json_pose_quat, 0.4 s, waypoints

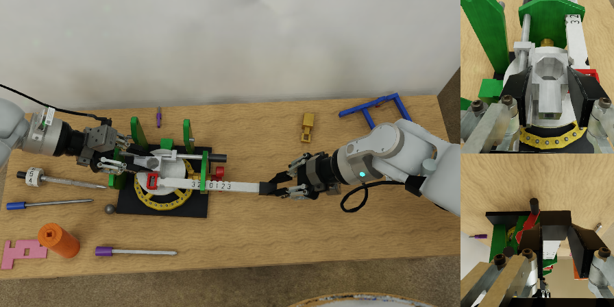R 444 -63 321, 9 67 -73, -99 13 0, 26. L 509 195 342, -10 -85 -53, -99 12 0, 34. Camera 129 45 1214, 41 -3 -91, -6 -100 0
{"right": {"position": [0.444, -0.063, 0.321], "rotation": [0.275, -0.613, 0.700, 0.241], "gripper": 0.026}, "left": {"position": [0.509, 0.195, 0.342], "rotation": [0.363, 0.580, -0.653, 0.325], "gripper": 0.034}}

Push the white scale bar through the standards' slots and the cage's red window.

{"right": {"position": [0.445, -0.054, 0.321], "rotation": [0.274, -0.613, 0.701, 0.241], "gripper": 0.000}, "left": {"position": [0.508, 0.196, 0.342], "gripper": 0.000}}
